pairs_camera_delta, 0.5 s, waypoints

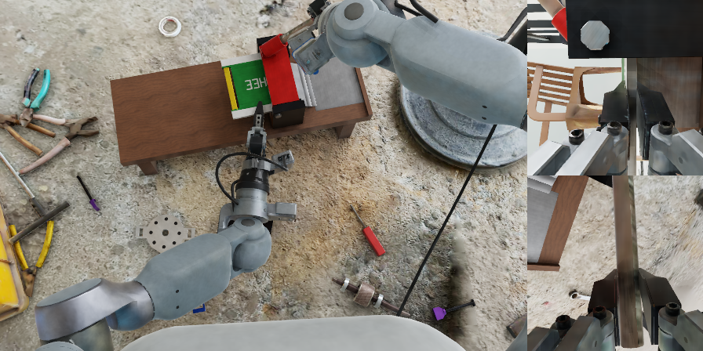R 104 -302 1006, -10 -35 93, -58 -74 -34, 15. L -8 -145 1094, 8 -95 30, 0 30 95, 6. Camera 1197, 0 -29 -96

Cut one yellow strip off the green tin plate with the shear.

R: position x=+11 y=+2 z=+13 rotation rx=-1.5 ry=-6.7 rz=+1.9 grip=-15 | L: position x=+3 y=-2 z=-2 rotation rx=+0.0 ry=+0.5 rz=+0.1 grip=-6
